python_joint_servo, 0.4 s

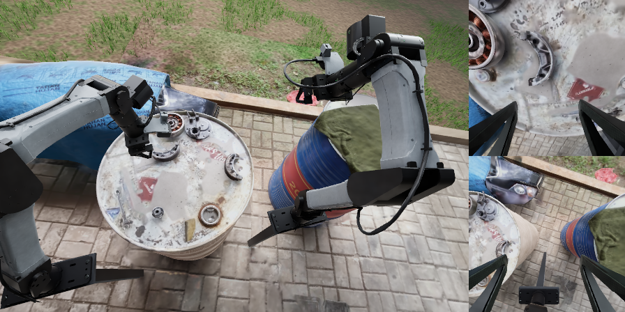R joints -12 78 98 -84 -7 -10, 279 -422 310, 45 2 -89, -1 -100 -3, 98. L joints -39 122 109 -72 6 47, 326 94 111, 0 -13 -99, -100 -7 1, 81. Camera -84 -29 716, 45 -23 -86, -25 -96 12
right.servo_j([-0.217, 1.365, 1.714, -1.465, -0.118, -0.177])
right.gripper.move(0.098)
left.servo_j([-0.686, 2.136, 1.900, -1.250, 0.099, 0.819])
left.gripper.move(0.081)

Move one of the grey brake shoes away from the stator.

left.servo_j([-0.718, 2.208, 1.900, -1.163, 0.125, 0.840])
left.gripper.move(0.080)
